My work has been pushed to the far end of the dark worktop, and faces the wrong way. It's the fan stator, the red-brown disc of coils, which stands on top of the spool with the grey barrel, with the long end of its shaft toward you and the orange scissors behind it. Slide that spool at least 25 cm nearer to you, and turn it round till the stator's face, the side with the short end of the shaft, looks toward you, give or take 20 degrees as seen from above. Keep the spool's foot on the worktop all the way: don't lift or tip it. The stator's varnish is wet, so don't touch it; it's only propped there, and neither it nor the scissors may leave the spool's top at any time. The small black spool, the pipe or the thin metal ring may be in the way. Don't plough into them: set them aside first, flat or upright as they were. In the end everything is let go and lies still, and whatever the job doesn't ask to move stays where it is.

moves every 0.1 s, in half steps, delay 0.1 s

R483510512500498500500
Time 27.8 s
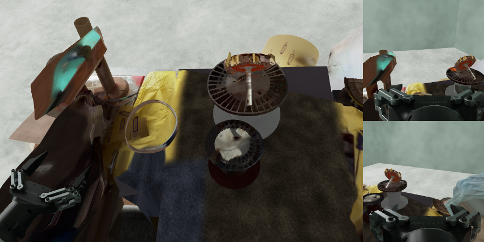C556 R615635277473527592596501528104e591650137 L424638327534529590594501465104e367643178

R465522522500496500500
R448530532500492500500e505464490
R443534536499492498500e511452488
R438544536496492499500
R457526523498494501500
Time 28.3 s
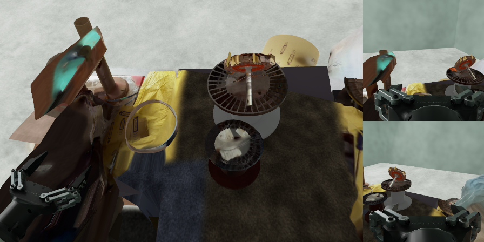C556 R606640284470527592595501531104e592646136 L424638327534529590594501465104e367643178

R457524523498492501500e516474503
R454530532499494498500e523468505
R438540536497492499500
R456526521498494501500
R458524520498494501500
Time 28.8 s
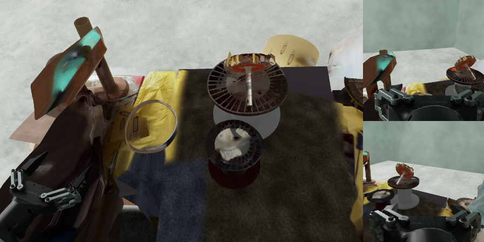C556 R595648291466528590593501536104e597642137 L424638327534529590594501465104e367643178

R453528530500494500500
R438534536500490500500
R459522522500494500500e525490517
R458524520500496500500
R450534527498494501500
